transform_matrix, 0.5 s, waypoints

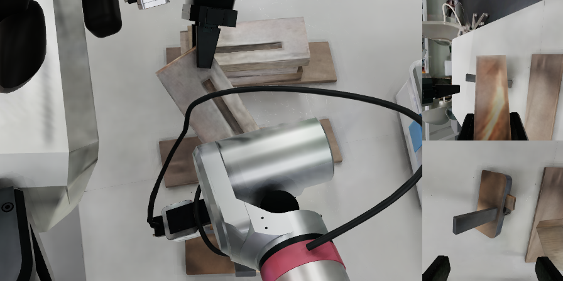R 247 -120 208, 1 4 -100, -2 100 4, 85. L 233 118 232, -27 -78 -56, -6 60 -80, 28. Camera 161 -311 988, 7 37 -93, 98 -19 0
right matrix: -1.000 -0.017 0.014 0.247 -0.016 0.999 0.036 -0.120 -0.015 0.036 -0.999 0.208; gripper: 0.085
left matrix: -0.961 -0.058 -0.271 0.233 0.185 0.596 -0.781 0.118 0.207 -0.801 -0.562 0.232; gripper: 0.028

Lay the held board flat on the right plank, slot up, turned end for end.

right matrix: -0.593 -0.801 0.085 0.253 -0.762 0.592 0.263 -0.066 -0.261 0.091 -0.961 0.231; gripper: 0.086
left matrix: -0.965 0.105 -0.242 0.238 0.264 0.405 -0.875 0.126 0.007 -0.908 -0.418 0.225; gripper: 0.013
